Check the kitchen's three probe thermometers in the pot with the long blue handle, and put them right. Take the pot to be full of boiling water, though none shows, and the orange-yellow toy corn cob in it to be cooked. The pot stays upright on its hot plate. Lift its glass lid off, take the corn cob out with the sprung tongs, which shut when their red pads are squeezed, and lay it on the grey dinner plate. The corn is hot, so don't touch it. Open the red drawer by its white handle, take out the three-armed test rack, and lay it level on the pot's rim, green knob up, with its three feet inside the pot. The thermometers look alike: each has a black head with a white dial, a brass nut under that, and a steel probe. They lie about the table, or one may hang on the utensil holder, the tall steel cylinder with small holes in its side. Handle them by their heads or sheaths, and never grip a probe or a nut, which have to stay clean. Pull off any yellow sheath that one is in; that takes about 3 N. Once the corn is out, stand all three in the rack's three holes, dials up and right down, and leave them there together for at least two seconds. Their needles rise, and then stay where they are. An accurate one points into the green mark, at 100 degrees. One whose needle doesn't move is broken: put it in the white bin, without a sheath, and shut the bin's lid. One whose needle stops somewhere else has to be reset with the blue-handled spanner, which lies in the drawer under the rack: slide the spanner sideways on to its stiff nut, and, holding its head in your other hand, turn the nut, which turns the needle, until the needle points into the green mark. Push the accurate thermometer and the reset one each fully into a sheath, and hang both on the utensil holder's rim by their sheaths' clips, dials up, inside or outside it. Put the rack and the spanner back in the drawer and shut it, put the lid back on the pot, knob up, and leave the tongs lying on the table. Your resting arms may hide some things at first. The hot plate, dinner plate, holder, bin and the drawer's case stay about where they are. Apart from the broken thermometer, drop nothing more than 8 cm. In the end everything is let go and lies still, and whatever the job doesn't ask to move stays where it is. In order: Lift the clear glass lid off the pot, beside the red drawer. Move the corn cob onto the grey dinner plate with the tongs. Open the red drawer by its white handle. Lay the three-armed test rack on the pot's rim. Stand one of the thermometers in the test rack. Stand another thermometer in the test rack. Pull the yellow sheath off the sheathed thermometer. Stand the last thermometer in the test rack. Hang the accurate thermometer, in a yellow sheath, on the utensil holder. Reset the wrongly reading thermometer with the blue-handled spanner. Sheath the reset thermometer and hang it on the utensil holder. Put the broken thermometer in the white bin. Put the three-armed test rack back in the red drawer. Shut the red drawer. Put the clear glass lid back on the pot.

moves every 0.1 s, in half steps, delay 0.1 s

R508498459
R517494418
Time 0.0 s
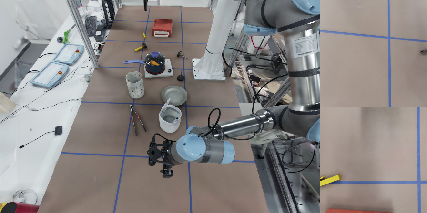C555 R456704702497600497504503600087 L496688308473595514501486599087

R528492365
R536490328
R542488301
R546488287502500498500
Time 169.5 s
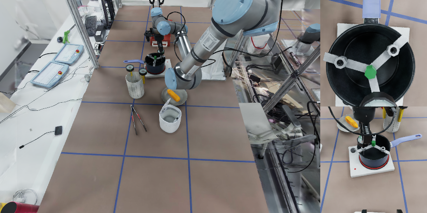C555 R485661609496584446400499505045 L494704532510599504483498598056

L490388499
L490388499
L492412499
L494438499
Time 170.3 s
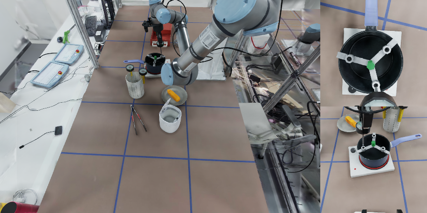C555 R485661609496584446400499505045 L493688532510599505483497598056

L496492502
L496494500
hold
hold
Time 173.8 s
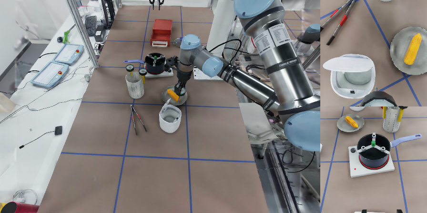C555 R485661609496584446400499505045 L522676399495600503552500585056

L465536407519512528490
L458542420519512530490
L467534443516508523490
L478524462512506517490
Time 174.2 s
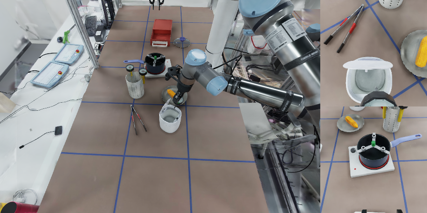C555 R485661609496584446400499505045 L517681389484598511557500582056

L488516477507502509490
L495508486
L499506492
L499504494
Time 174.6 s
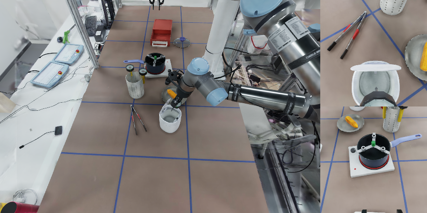C555 R485661609496584446400499505045 L516682386480597514558500582056

L502502496
hold
hold
hold
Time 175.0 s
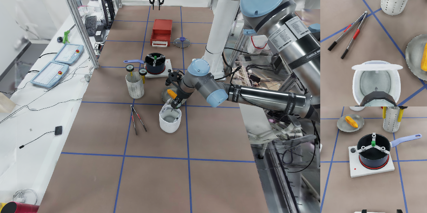C555 R485661609496584446400499505045 L516683385480597514557500582056

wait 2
L493534509
L487570515500498500490
L480602520
L476622522500496500490
L474630523
L474630523
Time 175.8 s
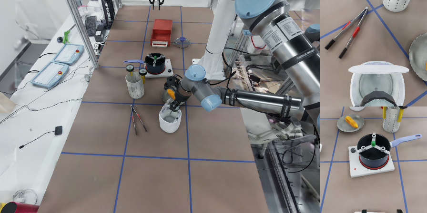C555 R485661609496584446400499505045 L514695387480597513556500583056

L476626522
L476622520
L482596518
L485574513
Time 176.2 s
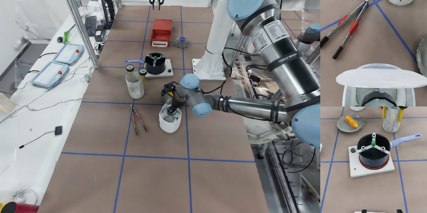C555 R485661609496584446400499505045 L511709390480597513555500583056

L491552511
L493538509
L495524507
L496516504
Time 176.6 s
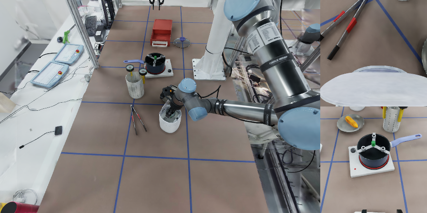C555 R485661609496584446400499505045 L510715391480597513555500583056

L498508504500500500514
L500504504500500500512
L500502504500500500512
L500502502500500500512
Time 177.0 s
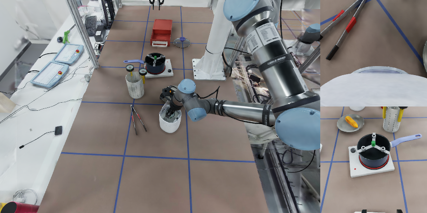C555 R485661609496584446400499505045 L509716391480597513555501583056

L500502502500500500512
hold
hold
hold
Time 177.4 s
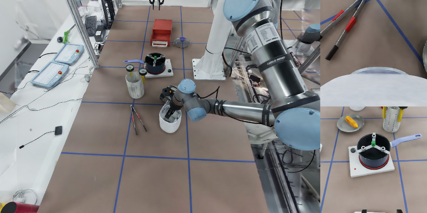C555 R485661609496584446400499505045 L509717391480597513555501583068

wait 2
L507460493
L515422489
L526372481
L534336477
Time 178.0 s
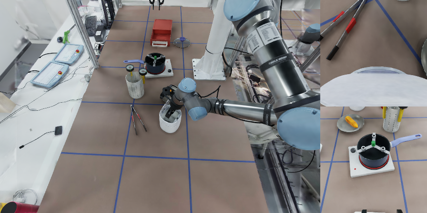C555 R485661609496584446400499505045 L510711390480597513555500583068

L528312481497500494500
L521298488493500489500
L476322518486500477460
L438352544481500470460
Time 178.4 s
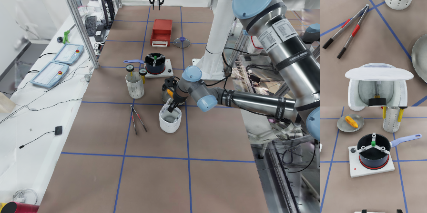C555 R485661609496584446400499505045 L513690388483598510555501583068

L436396548483500473460
L414442564485500473490
L397478576486500475460
L412528564488500481475
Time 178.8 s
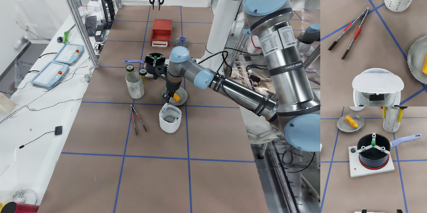C555 R485661609496584446400499505045 L504679394494600504556500583029

L430568549491500485490
L462590528495500490491
L487604511497500494495
L517584490
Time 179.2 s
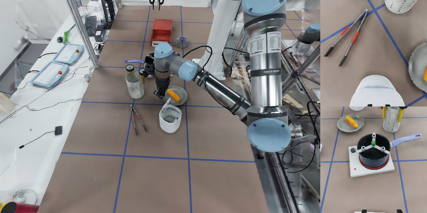C555 R485661609496584446400499505045 L496687400500600500556500583020

L540562474
L557546463
L564538456
L566538456
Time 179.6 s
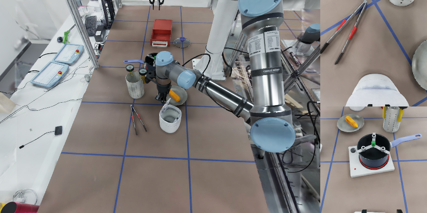C555 R485661609496584446400499505045 L500695397500600500555500583019

L566542458
L563550460
L559556462
L551566465
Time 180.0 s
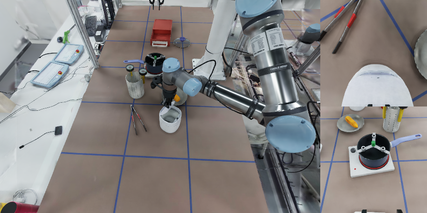C555 R485661609496584446400499505045 L508700392500600500556500583019

L545572468
L534556477
L523540484
L513522491
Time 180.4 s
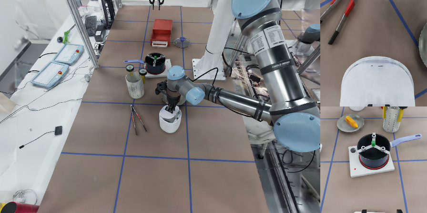C555 R485661609496584446400499505045 L513708389500600500556500583019

L507512493
L504506496
L502502498
hold
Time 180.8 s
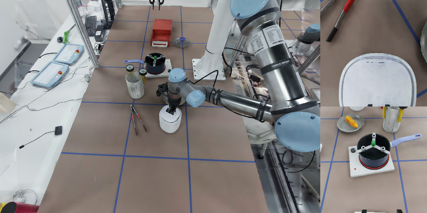C555 R485661609496584446400499505045 L514709388500600500556500583019

hold
hold
R503516464505518493495 L500456500500500500540
R503534427511538487495 L500414500500500500540
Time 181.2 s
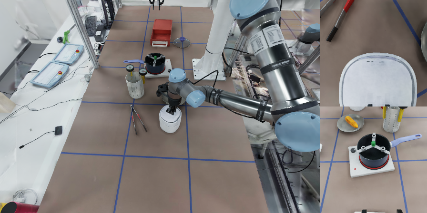C555 R485661609496584446400499506045 L514709388500600500555500583019

R509556381516562480495 L500372500500500500540
R512572346522580474490 L500346502500500500540
R514582324525592472500 L500374502500500500540
R517588312527600469500 L500410502500500500540
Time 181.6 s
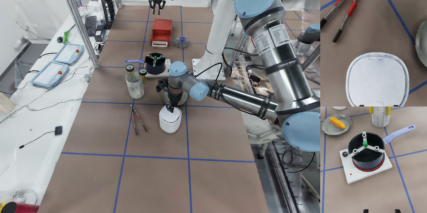C555 R485668594491589455405506532040 L514694388501600499555500583058

R518590305529602469500 L500446502500500502529
R520590303529604469504 L500472502500500502527
R522592301529604469505 L500486502500500502524
R522592301529606469505 L500492502500500500512
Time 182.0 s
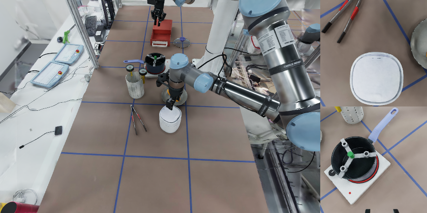C555 R487679571487595471429512569035 L514688388500600500555500583085

R524592299529606469505 L500496500
R524592299529606467500
R522594303529602469500
R522596309529600469500
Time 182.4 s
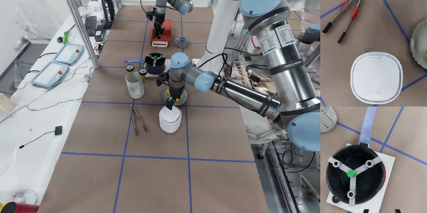C555 R489691547491599488467509594040 L514688388500600499555500583086

R514604350524578476500
R506612389518558482500
R502588432511536489500
R500564460505520493500
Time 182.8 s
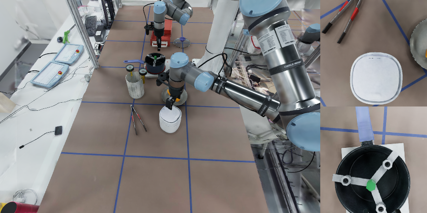C555 R490703530499600499499501600040 L514687388500600499555500583086

R500536478502510498500
R501518488
R501508492
R502504496
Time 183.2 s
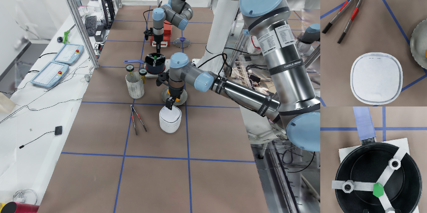C555 R490708528500600500503500600040 L514688388500600499555500583086

R502502496
hold
hold
hold
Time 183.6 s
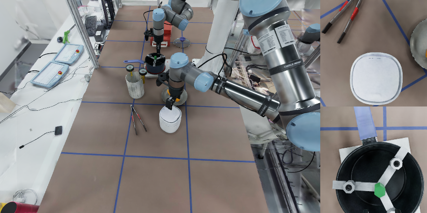C555 R490708528500600500503500600040 L514688388500600499555500583086

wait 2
R476514502500506500500
R450528501500512500500
R448544501500512500500
R450554503500512500500
R466548501500508500500
R478540502
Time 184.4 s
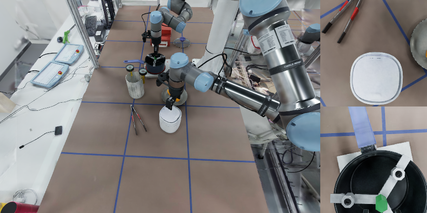C555 R485713527500600500508500600040 L514688388500600499555500583086

R488532501
R492526503
R494520505
R498514504
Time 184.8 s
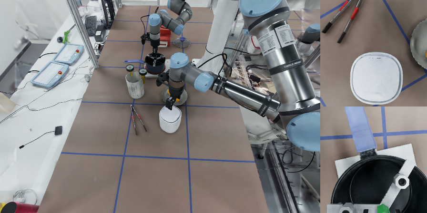C555 R483717527500600500509500600040 L514688388500600499555500583086

R498510504
R500506504
R500506504502500500460
R500504504502500500460
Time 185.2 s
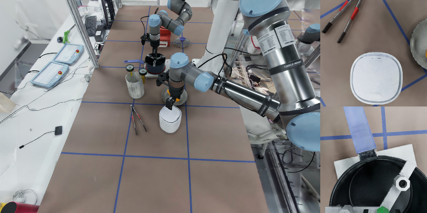C555 R483717527500600500509500600040 L514688388500600499555500583086

R500504504502500500460
hold
R500502502500500500468
R500500500500500500481
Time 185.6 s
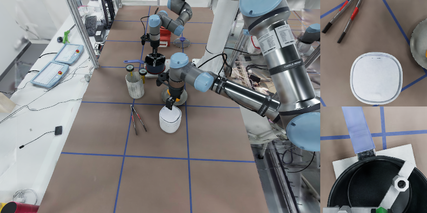C555 R483718528500600500509500600019 L514688388500600499555500583086

R500500500500500500481
R500478500500500500481
R500458500
R502424524
R502394544
R507410598
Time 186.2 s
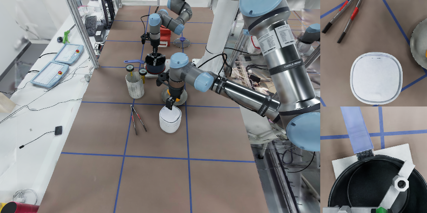C555 R484713529500600501509499600019 L514688388500600499555500583086

R514440647
R517474687
R522498711
R523512723
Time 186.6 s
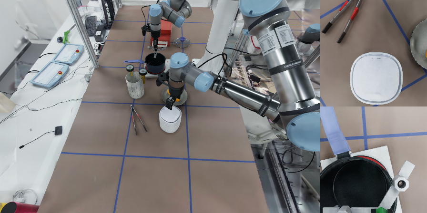C555 R485707547500600501509499600019 L514688388500600499555500583086

R523518729
R523520731
R525522731
R525522731
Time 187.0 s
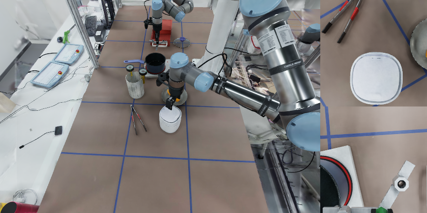C555 R488710575500600501509499600019 L514688388500600499555500583086

R525522731
R525522731
R525522731
R525524731
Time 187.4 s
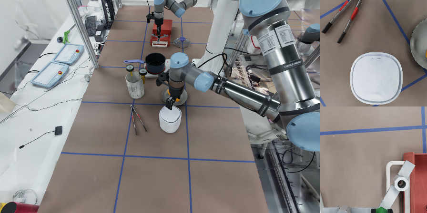C555 R491714603500600501509499600019 L514688388500600499555500583086

R525524731
R524522717
R523520705
R516514649
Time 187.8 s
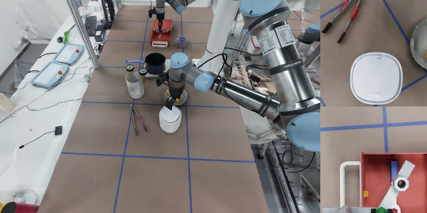C555 R494717630500600501509499600019 L514688388500600499555500583086

R511506597
R505502554
R500500526
R499498510
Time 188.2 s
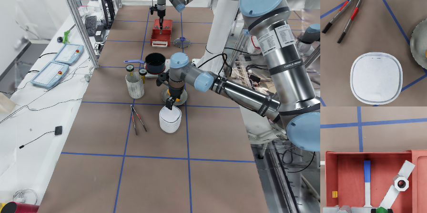C555 R496718642500600501509499600019 L514688388500600499555500583086

R498498504
hold
hold
R498498496
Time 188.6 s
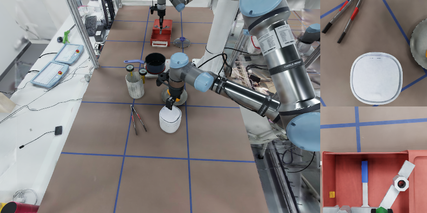C555 R496718643500600500509500600019 L514688388500600499555500583086

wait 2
R500534496500498498490
R500570498499498494490
R500596498499498494490
R500610498499498494490
